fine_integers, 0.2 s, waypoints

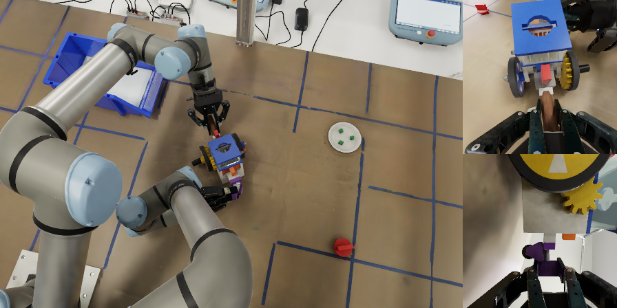R 418 -95 84, 50 -87 1, 25 15 96, 34. L 610 15 62, -56 -29 -77, -46 89 -1, 25. Camera 256 -122 972, 30 7 -95, 22 -98 0
41825,-9515,8373,14399,6179,1777,3437,60999,1450,6166,5754,-23990,2167,2486

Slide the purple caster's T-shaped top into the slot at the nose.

42170,-9853,8377,14447,6215,1994,860,60650,1271,5947,5702,-23918,2115,27
